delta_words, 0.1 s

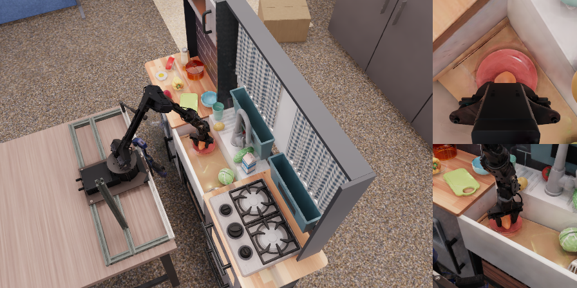R -65 1275 835, 3 100 7, 96 -1 -26, 34. Camera 1214, 0 84 55, 100 1 0

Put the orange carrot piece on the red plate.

R left 1 up 1 tipaway 0 open 9
